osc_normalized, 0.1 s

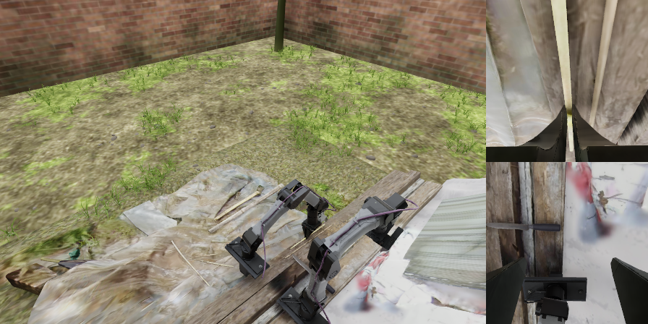R 275 -229 413, 45 0 -90, 0 -100 0, 87. L 389 99 4, -5 -17 -98, -7 -98 17, 5. Camera -523 -376 1310, 52 59 -62, 75 -66 0

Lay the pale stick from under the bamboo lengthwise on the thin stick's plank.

[0.000, 0.000, 0.000, 0.000, 0.000, 0.000, -1.00, -0.002, 0.012, 0.003, 0.000, 0.000, 0.000, 1.00]
